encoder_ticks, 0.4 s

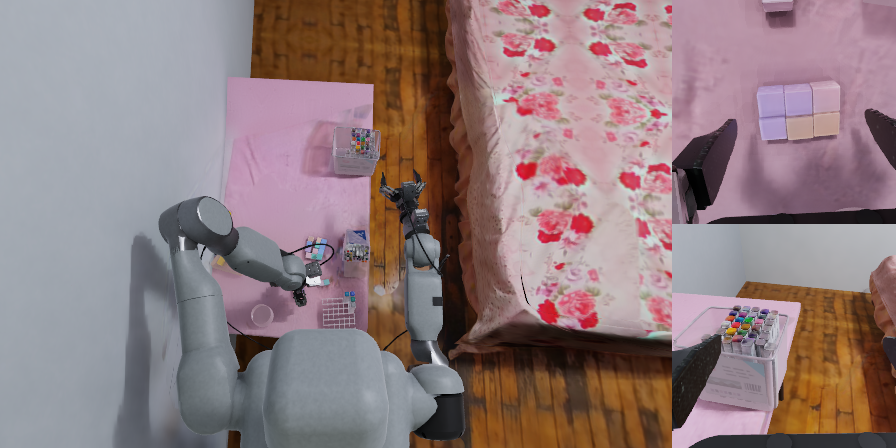R joints -57 80 32 95 8 -23 -10, 665 -219 261, 96 13 -25, 14 -99 0, 100. L joints -34 -78 122 -106 -101 25 -13, 313 102 38, 0 0 -100, -96 -27 0, 80. Camera 56 -6 1448, 34 -1 -94, 1 -100 2
1401,2963,2408,3132,2134,1789,1940,100,1656,1164,3438,846,901,2333,1900,80

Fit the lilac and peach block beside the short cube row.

1401,2963,2408,3132,2134,1789,1940,100,1680,1160,3443,865,907,2324,1895,81
